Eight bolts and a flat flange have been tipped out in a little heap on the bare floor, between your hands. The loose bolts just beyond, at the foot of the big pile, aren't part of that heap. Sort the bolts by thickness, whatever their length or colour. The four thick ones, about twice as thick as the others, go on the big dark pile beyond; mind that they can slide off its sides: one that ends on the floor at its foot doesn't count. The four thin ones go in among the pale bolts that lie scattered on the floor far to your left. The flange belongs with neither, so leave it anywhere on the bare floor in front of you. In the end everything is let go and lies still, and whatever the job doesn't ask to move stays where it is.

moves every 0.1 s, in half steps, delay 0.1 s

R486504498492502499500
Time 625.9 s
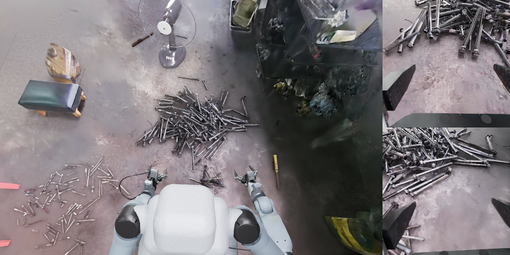C569 R574839310479558579597500526102e597746175 L438842312515560578598501480102e406762172

R471508496483506499500
R444508497474508499500
R432508496468508499500
R422504498466508498500
R423504501468510499500
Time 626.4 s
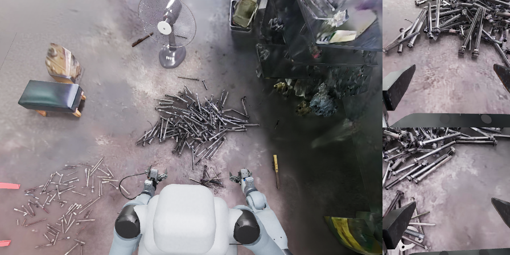C569 R566844307487576564598502518102e598750179 L438842312515560578598501480102e406762172

R420504504468510499500e547550597
R420506504468510499500e607516663
R427510496463504495500e603512692
R424514493461506494500e551536682
R430512500466506494500
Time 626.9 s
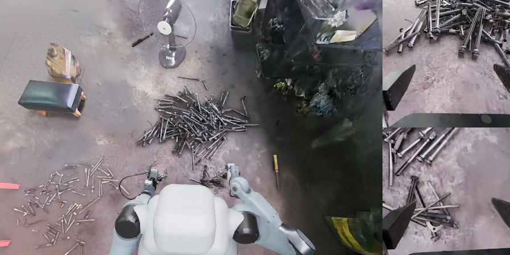C569 R548848304494593536600505505102e608760206 L438842312515560578598501480102e406762172

R437510505471504496500
R454508506480504500500e482536586
R467506510486504498500
R471508502484504497500
R467506501485504500500e482518562
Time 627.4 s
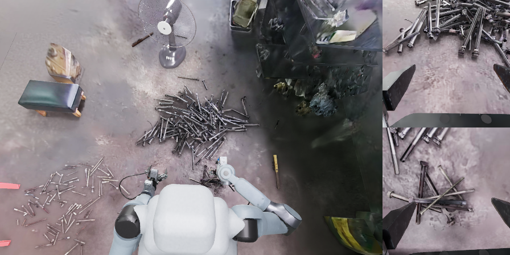C569 R537850303498599516600502500102e606771230 L438842312515560578598501480102e406762172

R477506503487504499500e498500565
R488504503491502496500
R492504503
R487504501496502500500e505488537
R487504499494502499500e510482548
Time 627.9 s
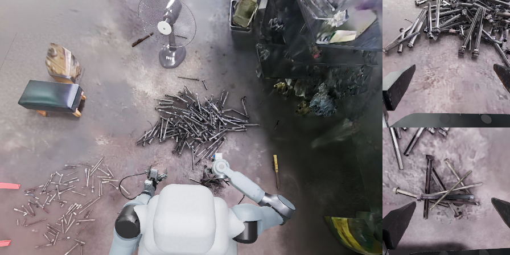C569 R531852302499600506600501497102e602775241 L438842312515560578598501480102e406762172

R490502502493502497500
R489504500492502499500
R488504501e504486537
Re511480529
R505500502
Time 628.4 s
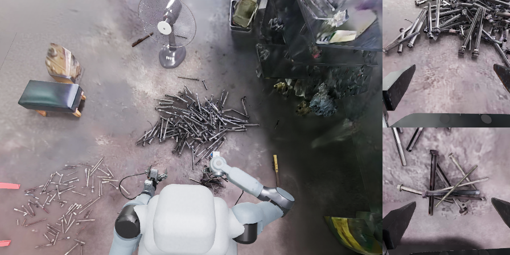C569 R528853302499600500600501495102e603772250 L438842312515560578598501480102e406762172

hold
hold
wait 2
R499500502e500498504
R496500505500498500500e501494512
R496502509502494501500e506488522
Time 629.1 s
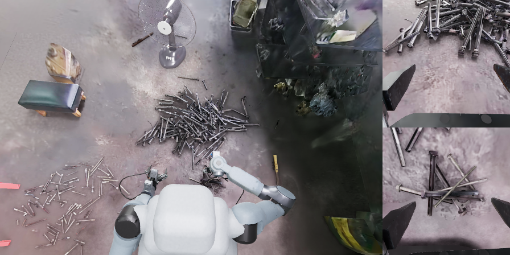C569 R528853302499600500600501495102e604770253 L438842312515560578598501480102e406762172

R494502513502490501500e510478531
R499502517503488499500e513470541
R500504520504486500500e514460548
R508506521504484500500e518450549
R519506521503484497500e519442552
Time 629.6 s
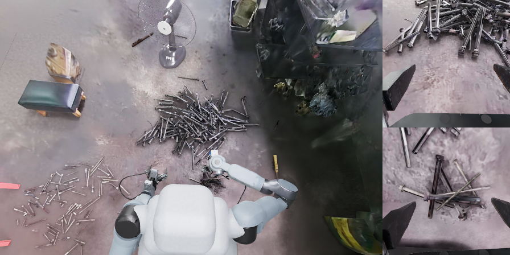C569 R526853305497600502600503505102e607763261 L438842312515560578598501480102e406762172

R531506524502484495500e519436552
R544508524502486495500e519428550
R558508523501488494500e522418545
R574506521500490491500e522412538
R584502522500494491500e521410531
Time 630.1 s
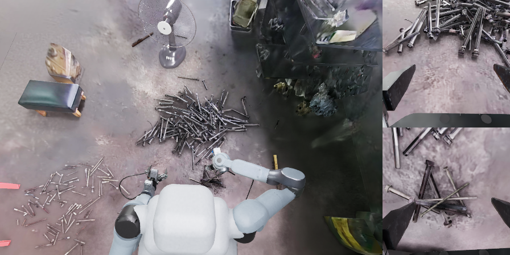C569 R535855310499600503599500517102e612746272 L438842312515560578598501480102e406762172

R596500520499498493500e522406520
R605496520499502493500e521406512
R612490519499504493500e519408502
R612486514499506493500e518412495
R612482510498510495500e517418486
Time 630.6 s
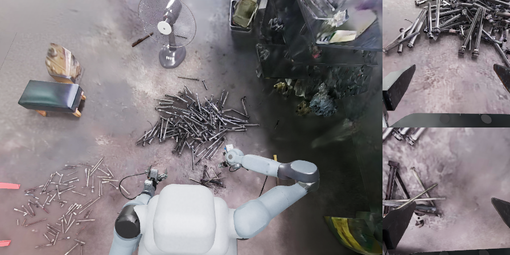C569 R558854314503600501599497516102e617724276 L438842312515560578598501480102e406762172

R605480505499512497500e516424479
R600478500499514497500e514430473
R593478497500514500500e512438473
R582478497501514503500e511446470
R574480495501514503500e509454469
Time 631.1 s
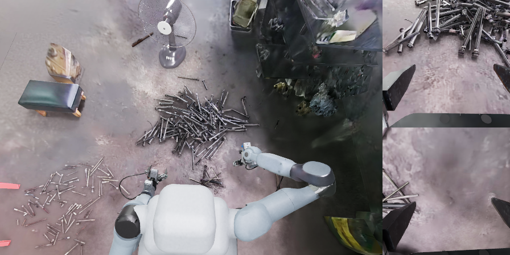C569 R580849313503600499600497506102e620707270 L438842312515560578598501480102e406762172

R562482494501512503500e508464473
R551484494501512503500e507472475
R540486494502510501500e505478478
R526490496500506500500e503486484
R514494498499504502500e501492492
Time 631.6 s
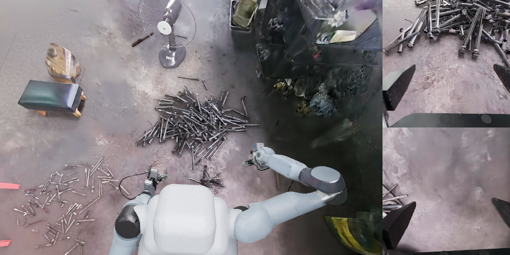C569 R593846312500600500600500496102e622699264 L438842312515560578598501480102e406762172

R507498499e502496496
R504500500
hold
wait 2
L510500513e485510515
L530498542500504496500e451532553
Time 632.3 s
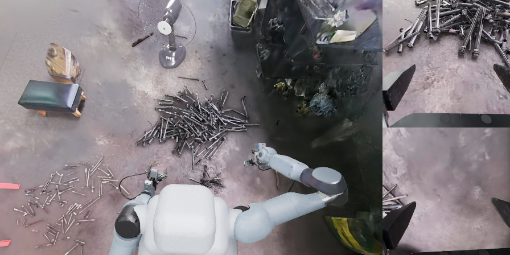C569 R594845312499600500600501494102e622698263 L438842312515561578598501481102e404763174

L551500568497508497500e413550597
L548506576494512504500e397550629
L537510560492514509500e405534626
L514510537493510510500e436516590
L506504516498504505500e473504541
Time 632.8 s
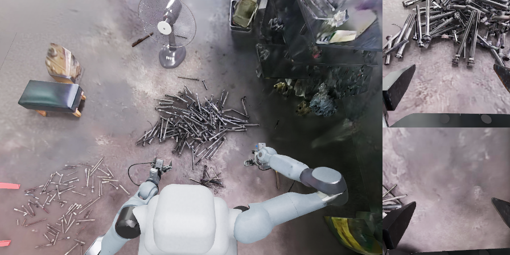C569 R594845312499600499600501494102e622698263 L446843325518565574597501475102e387771195

L504502502
L503502497
hold
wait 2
L506500501499500497500e498502504
L528500506499500493500e501510513
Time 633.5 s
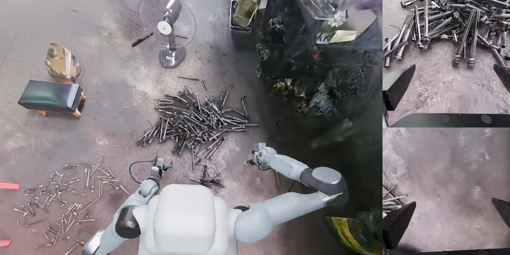C569 R594845312499600499600501494102e622698263 L447844327518566573596502474102e384772201

L557498510498502486500e508522527
L591496512494502480500e513534541
L619490513493504475500e518544558
L646484512491508472500e522548573
L664480505489510471500e527550588
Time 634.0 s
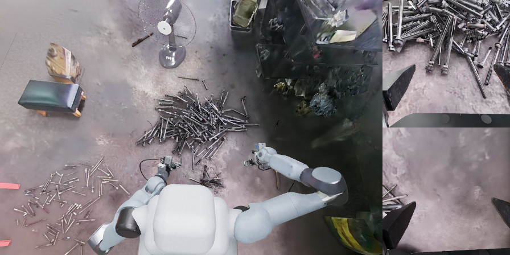C569 R594845312499600499600501494102e622698263 L467843329530566569595485472102e387779210

L680472494486516472500e529550602
L690468475484522476500e532544617
L688464460484528482500e533536628
L682468438483534488500e535524638
L661474422485538495500e537510645
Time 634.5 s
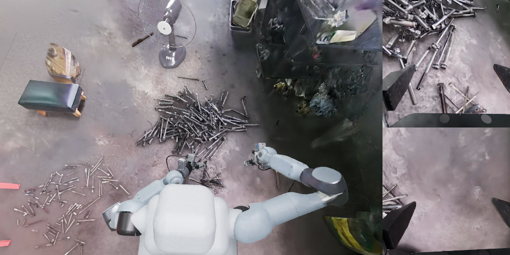C569 R594845312499600499600501494102e622698263 L512836322554567551584461462102e394789237

L633488408486542502500e536496647
L600504402488544512500e537482645
L562522403490542522500e537468643
L527534409494540528500e538456637
L489548425498538534500e534444626
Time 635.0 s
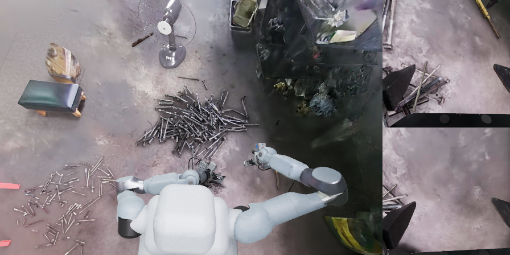C569 R594845312499600499600501494102e622698263 L538837298561577520570460441102e403786272

L460556443501534538500e532438615
L438556466505530539500e529434602
L427554483505524537500e526436586
L424546499507518534500e521440571
L429538508507514529500e518448554
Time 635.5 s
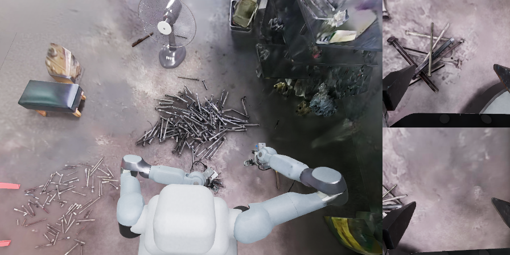C569 R594845312499600499600501494102e622698263 L526850286537593507562481424102e410772297

L443526510506510522500e514460539
L466514509502506514500e508476521
L487504505502504505500e505490509
hold
hold
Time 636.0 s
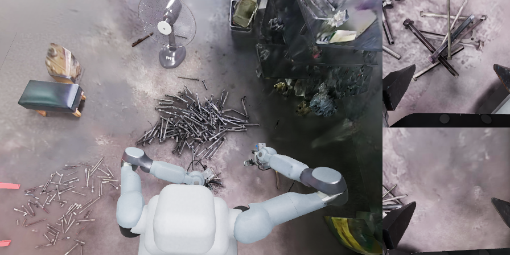C569 R594845312499600499600501494102e622698263 L516854287524597508559492420102e412764305

hold
hold
R500500500500500500460 L511520505500498496460
R500500500500500500460 L520540513500496491460
R500500500500500500460 L519556517500494491460e514496508
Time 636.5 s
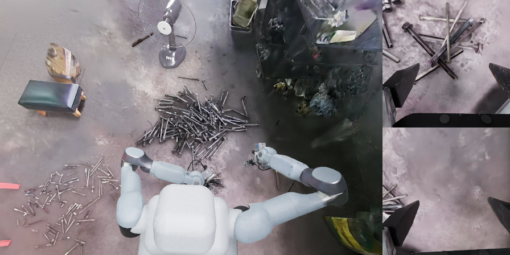C569 R594845312499600499600501494085e622697264 L518856288527596508559490419083e413765304

R500500500500500500461e484476526 L520558520500494491460e517494512
R500500500500500500473e481470533 L519558526501496492460
R507498499501498498484 L519560526501494492468
R504500495501500498495 L517558516501494492483
Re487484519 L516554514501496494494
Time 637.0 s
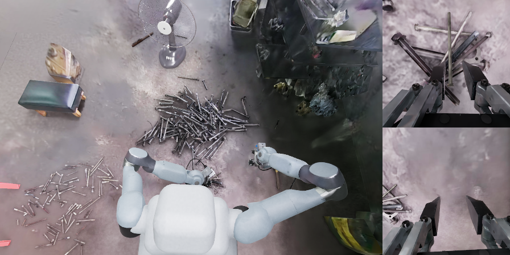C569 R594845312500600500600500495037e620694268 L524869293536593510561485422021e416766304

Re485480524 L513548510
L514544508
L511536505
L507530503
Re487486520 L505522504
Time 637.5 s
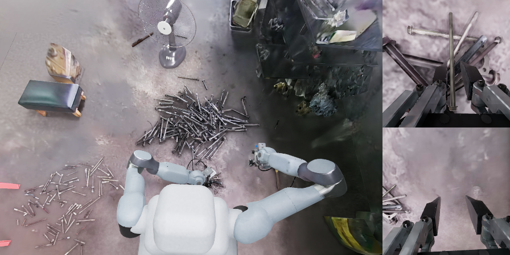C569 R594845312500600500600500495036e618692271 L528879295537592510561484423018e420770302

Re483484523 L505518502
L505518502
L505518502
L504512502500500500482e501512487
L502506501500500500482e498510490
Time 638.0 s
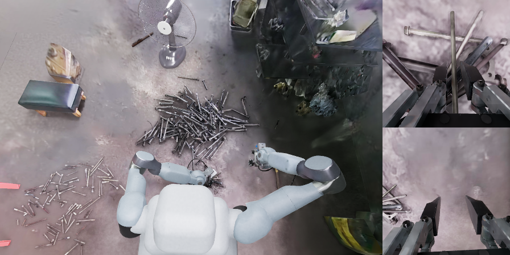C569 R594845312500600500600500495036e616690273 L529883295537592510561484422014e422772301

L501502498498498499490
L499500502500498500494
L499500502500498500494
L499502502500498500494
L497484501
L497466501
Re491492511 L489444500
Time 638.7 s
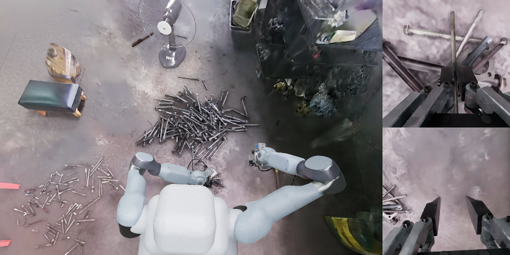C569 R594845311500600500600500495036e616690273 L529883295537592510562484423006e422773300

Re490492513 L480432500
L481448498
L484446497
L478438495
L477432498
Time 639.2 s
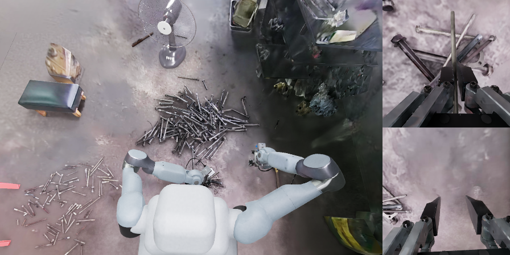C569 R594845311500600500600500495036e615689275 L524869294537592510562484423006e413767303

L479434497e472458523
L481442498e479456523
L484452502
L486464498
L487472499
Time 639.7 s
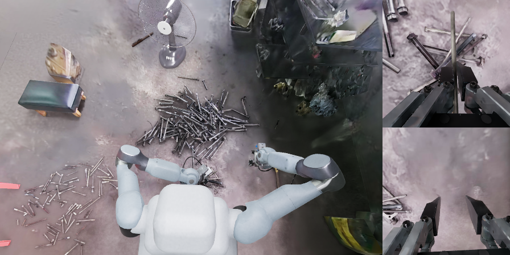C569 R594845311500600500600500495036e615689275 L518855294537592510562484423006e407759306

L491476500e494476513
L493480501e500474515
L493482501
L494484499
L493486501
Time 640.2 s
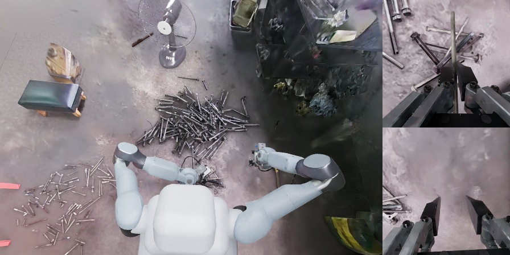C569 R594845311500600500600500495036e615689275 L516850293537592510561484423006e405754308

L495486502
L497488503
L499492502e502486510
Le505488509
hold
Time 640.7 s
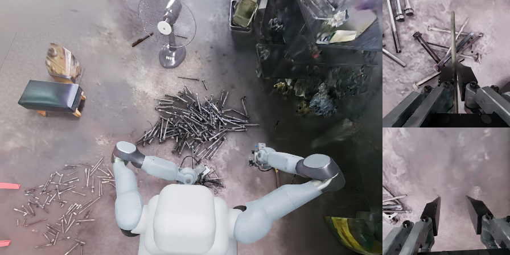C569 R594845311500600500600500495036e615689275 L515848294537592511562484423006e404752309

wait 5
L503498499e500500500
L511496500499498497494e500506496
L522490501496496494494e498516490
L531482503495492491494e495526482
L538478508494490489494e493534477
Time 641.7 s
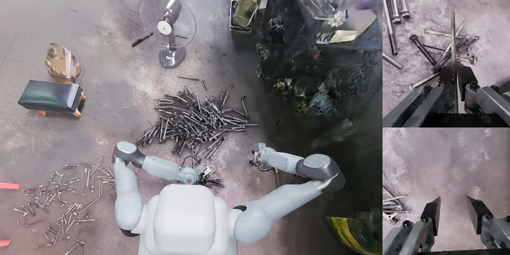C569 R594845311500600500600500495036e615689275 L518846293540591509562481424006e404754308

L541474511495486487494e491540470
L545470518494484484494e490546463
L544466524493480482494e487550455
L540464533491476481494e486552448
L534464541491474481494e486556442
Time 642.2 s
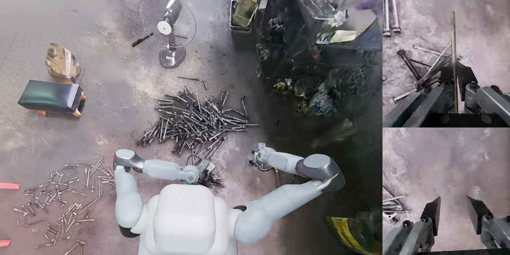C569 R594845311500600500600500495036e615689275 L530838296551586510568467434006e402764300

L522466554491470481494e485556434
L507472564488468482494e484556427
L490478572488464484494e483554418
L471486581489460486494e484552412
L450498585489458491494e484548408
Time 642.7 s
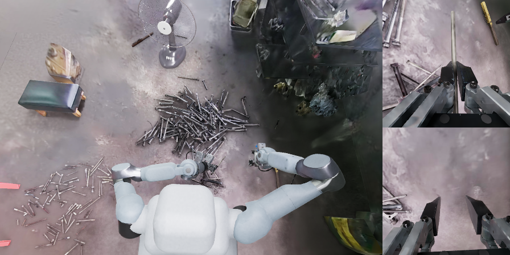C569 R594845311500600500600500495036e615689275 L533830310561577518576450458006e398777282

L424512589488456493494e483542401
L400526589487454494494e479536394
L372542581487452499494e479528390
L349552571486452502494e479520388
L326562559487452505494e477512387
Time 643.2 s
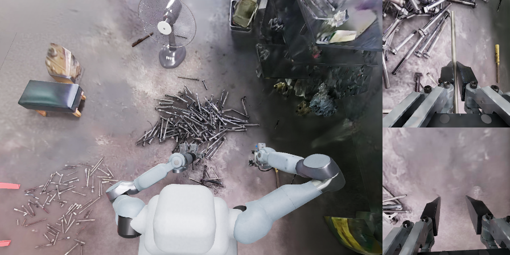C569 R594845311500600500600500495036e615689275 L511834331555576533582443494006e394786258

L303570546487452510494e477502387
L286576524485452513494e479494388
L271576504486454516494e479486388
L259572486487456520494e480478393
L251564465488458523494e480470397
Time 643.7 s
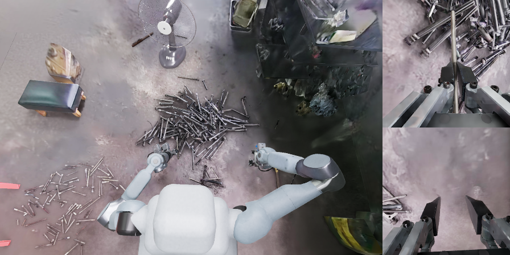C569 R594845311500600500600500495036e615689275 L462850339532584543581452533006e389786231

L248552448487460525494e480464402
L249542431486462527494e482460407
L253526422487464529494e483456414
L260512410487468529494e483450420
L271496406490470528494e484448427
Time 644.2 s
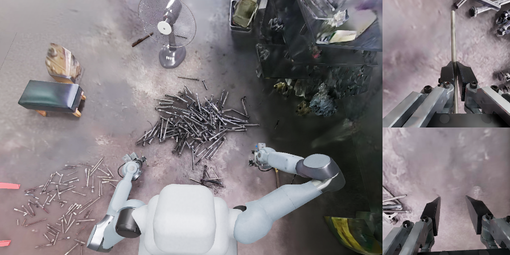C569 R594845311500600500600500495036e615689275 L402860325500592539573474563006e385777208

L283482402490472528494e485448434
L302470404490476528494e486448442
L319462409490480528494e487450450
L338456416491484526494e488452458
L357452422492486523494e490456463
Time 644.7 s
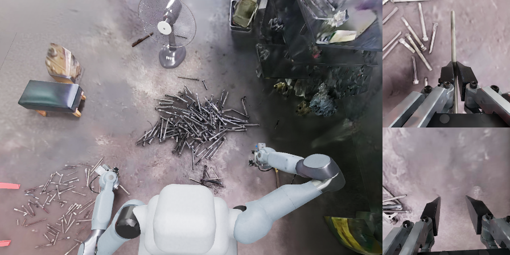C569 R594845311500600500600500495036e615689275 L354854303471591529562495578006e382765194

L378452431493488521494e491460470
L401456443495490517494e493466477
L423462455494492513494e492472483
L442470468495494511494e494480489
L463482479497496507494e496488494
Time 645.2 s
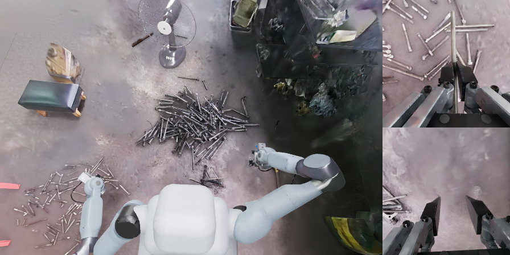C569 R594845311500600500600500495036e615689275 L330843290456587522554506584006e380757187

L483492488e500494496
L492496494
L493498497
L495498498
L495498498
L495500496
L495498496
L495498498
L495498498
L495500498
L495500496
L495498496
L496498498
L496498498
R495502502498494499500e493500510 L496498498
R480504506496476494500e477498538 L496498498
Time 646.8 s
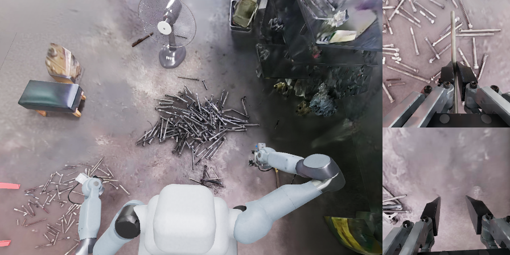C569 R594845311500600500600500495036e613689277 L327842288454586521553508584006e380756186

R454510510495452487500e453500571 L496500498
R417518509493430486500e425506600
R376530498490414487500e403520617
R341542484491402492500e382538623
R306550460489398500500e366556616
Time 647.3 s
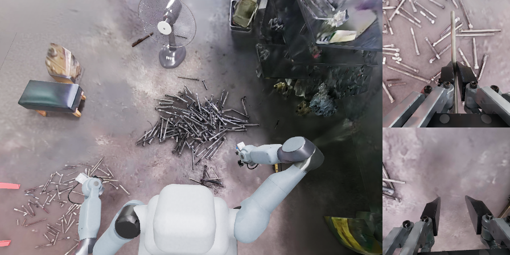C569 R576849315512599499587490549036e597691296 L327842288454586521553508584006e380756186

R287552432490402507500e360568600
R284548409492408514500e363574577
R299538396490422517500e379572556
R339524403493442516500e404560534
R399510436497464512500e440538517
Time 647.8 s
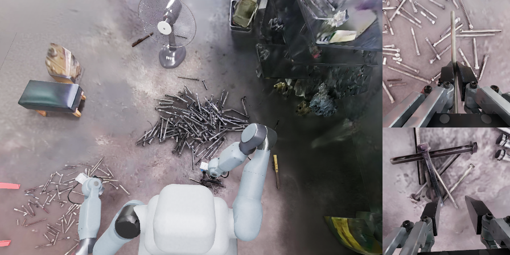C569 R526860298504600501527498596036e566705317 L326842288453586521553509584006e380756186

R459504469498486505500e475516507
R492500494
R497500501
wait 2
R499518502 L481516487501496503494
R501534503 L464534478505492504494
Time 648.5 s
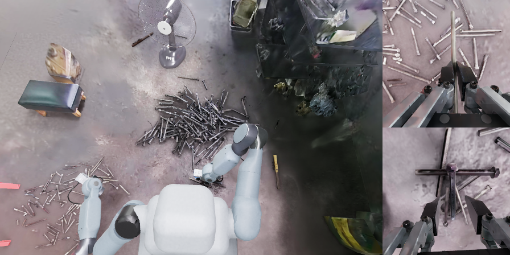C569 R517861292500600499517500599036e559709319 L326842288453586521553509584006e380756187

R505542504e519546495 L457550468505490504494e493486497
R507540503e525548493 L457554464505488504494e491488500
R504528502 L465542469503492503494
R499526502 L465544469503492503494
R501528503 L458546471505490504494
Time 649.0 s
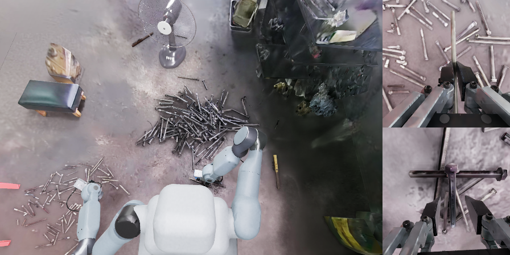C569 R518869292500600499517501599036e562719318 L316852282448583521546507589006e380755186

R501524503e511528494 L466540472503490503494
R502522501e514526493 L465542471503490503494
R502522501 L458546475507490505494
R500518500 L465540471503490503494
R502520501 L467542470503490503494
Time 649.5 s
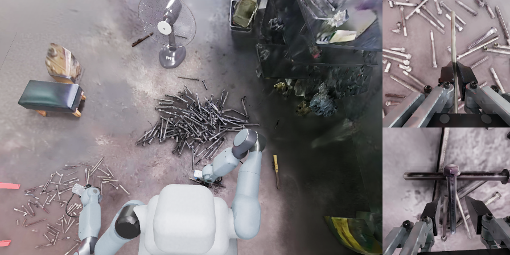C569 R518875292500600499516501599036e563724318 L307861277443579520539505592006e381759188

R501524503 L458544475507490505494
R502520501 L466542472504490502494
R502514501 L465542469503490503494
R500512500e511518494 L459544473507490505494
R502510501e511516494 L469542471503490503494
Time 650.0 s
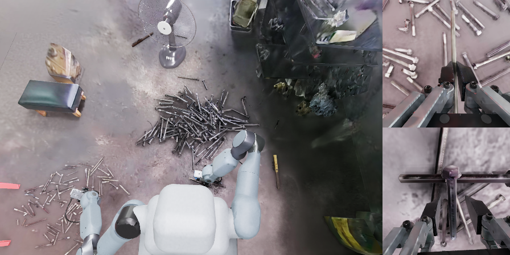C569 R518879293500600499517501599036e562727317 L298870271438577518532503595006e383764191

R503510499 L465544469503490503494
R501510503 L458546475507490505494
R500508500 L465542471505490504494
R500508500 L480548476501492503494
R499510502 L484556486
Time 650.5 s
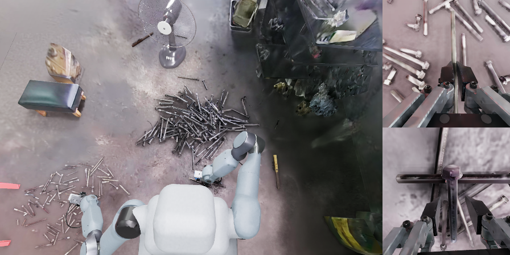C569 R518881292500600499517501599036e563730316 L288881264434573516523501597006e384771198

R499512502 L493554490
R500512500 L498542490
R500508500500500500463 L501520498500498500515
R502504501500500500463 L503508499503500499515
R502502501500500500474 L501502498502500501513
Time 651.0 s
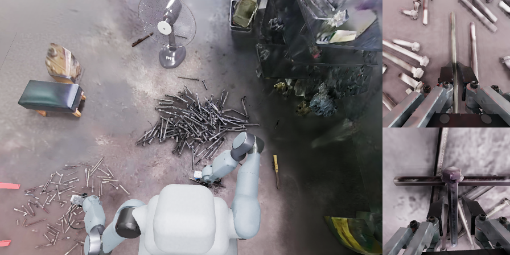C569 R518883293500600499517501599020e563732316 L286890263433573515522500597012e385775205

R502502501500500500486 L500502496
R502502501500500500486 L502502496
R502502501500500500486
hold
R502484501 L519482497
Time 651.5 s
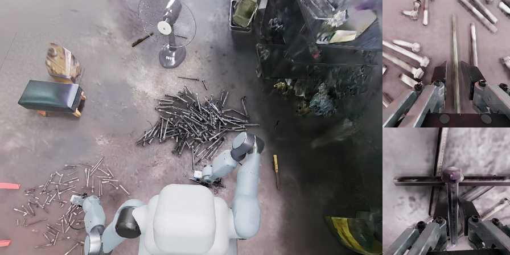C569 R518883293500600499517501599015e563731316 L286890263433573515522500597020e385775204

R502466501 L537464496
R502440510 L551442514499500493508
R500426520 L556430531497500488508
R499408528 L556414557496500485505
R499398528 L559410565494500484500
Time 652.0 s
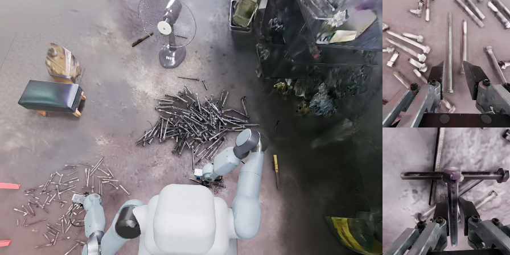C569 R518874294500600499517501599015e565723317 L295881263436576512521502598026e386771195

R499394528 L560404572496502485500
R496396529e496388494 L562406569495502482500
R497426521e482410496 L549422557496502485500
R500456515 L534438548500502491500
R505474502 L528458532499500493500
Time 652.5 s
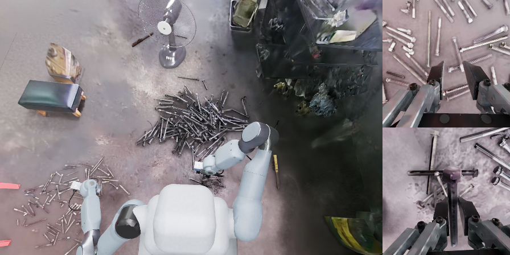C569 R518850301500600500517501599015e567699316 L310860277449586505520506598027e382766195

R504480502 L522466525498500495500
R503484503e487474499 L516472522500500496500
R501490503e482480501 L514478517
R502494501 L511482514499500497500
L510484513e483488508
